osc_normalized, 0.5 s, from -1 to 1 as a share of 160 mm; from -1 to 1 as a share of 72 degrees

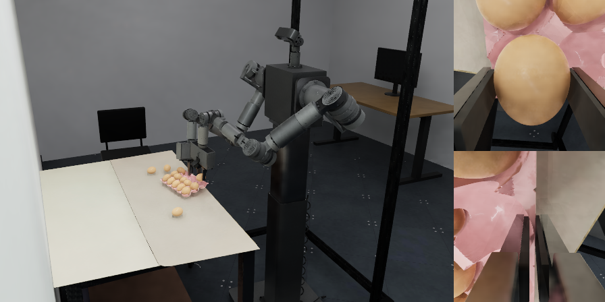R 457 -210 48, 13 22 -97, -94 -28 -19, 3. L 439 -71 86, 3 -11 -99, 28 -95 11, 39. Camera 946 1676 876, -32 -88 -34, -94 34 0

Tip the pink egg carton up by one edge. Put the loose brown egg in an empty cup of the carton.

[0.000, 0.000, 0.000, 0.000, 0.000, 0.000, 1.00, -0.018, -0.028, -0.087, -0.002, -0.003, 0.008, -0.31]
